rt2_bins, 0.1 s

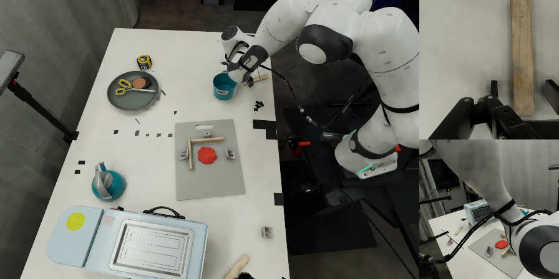R 323 -479 13, -36 -11 -93, -30 95 0, 58. Camera 585 343 930, -4 -48 -88, -100 8 0

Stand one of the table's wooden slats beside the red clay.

0 128 128 128 128 128 128 87
